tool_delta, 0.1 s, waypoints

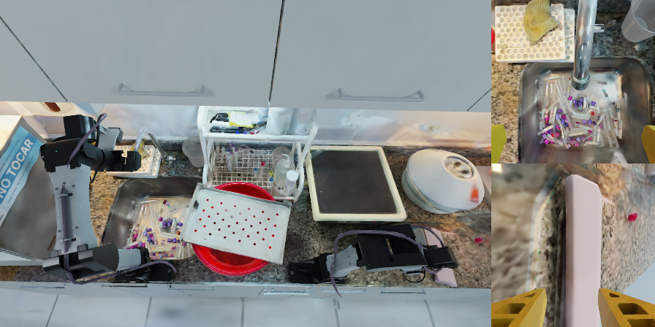R 680 916 200, 72 62 31, 66 -75 -5, 35. L -388 667 422, 2 88 47, 100 -2 -1, 94. Camera 980, 2 85 53, 100 -2 0

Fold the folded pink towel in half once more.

R499535485503501502512 L500500500
